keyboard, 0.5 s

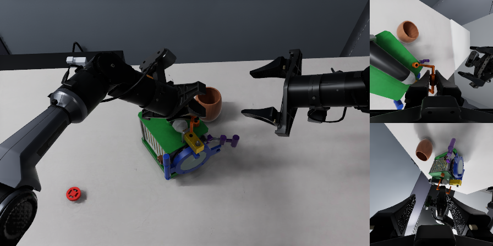R 135 473 414, -77 49 40, -24 35 -91, 76. L 24 523 407, 72 67 17, 69 -70 -17, 12. Camera 719, 0 81 59, 100 0 0

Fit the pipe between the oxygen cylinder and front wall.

L> f6 s1 q1 x12
